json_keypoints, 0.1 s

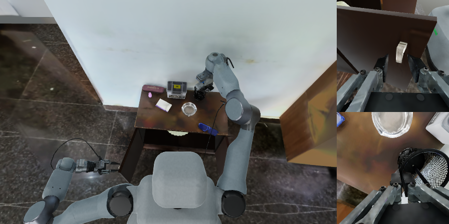R 658 -188 103, 2 3 -100, 83 55 4, 5. L 226 348 -77, 11 -89 -44, -99 -11 -2, 36. Camera -95 28 1207, 49 1 -87, 1 -100 -1
{"right": {"points": [655.5, -191.4, 223.1, 648.0, -194.6, 102.8, 668.7, -181.0, 103.7]}, "left": {"points": [213.5, 455.4, -23.8, 198.8, 345.4, -77.4, 254.2, 351.5, -76.1]}}

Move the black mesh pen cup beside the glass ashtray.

{"right": {"points": [658.3, -175.3, 218.3, 653.0, -177.5, 98.1, 669.2, -165.8, 98.8]}, "left": {"points": [213.5, 455.4, -23.8, 198.5, 345.4, -77.4, 254.5, 351.6, -76.1]}}
